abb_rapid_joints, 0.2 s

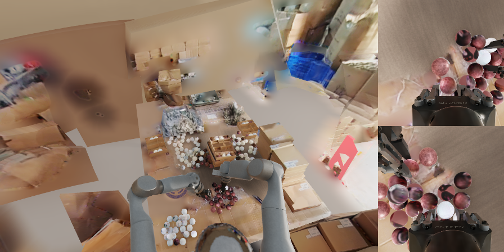R joints -146 -79 52 72 88 -27 -27, 524 -192 26, 0 0 -100, 94 -34 0, 42. L joints 163 76 -84 -72 -157 29 -20, 484 -79 27, 0 -40 -92, -20 -90 39, 36. Camera -51 68 1310, 70 -4 -71, -8 -100 -2
T_ROB_R: MoveAbsJ [-145.8,-79.0,52.2,72.0,87.9,-26.7,-27.5], vmax, fine, tool0;
T_ROB_R: g_MoveTo 42.1;
T_ROB_L: MoveAbsJ [163.3,75.7,-83.9,-71.7,-156.6,29.4,-20.1], vmax, fine, tool0;
T_ROB_L: g_MoveTo 36.3;

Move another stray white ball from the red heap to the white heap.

T_ROB_R: g_MoveTo 25.2;
T_ROB_L: MoveAbsJ [163.3,75.6,-83.8,-71.6,-156.4,29.5,-19.4], vmax, fine, tool0;
T_ROB_L: g_MoveTo 49.1;
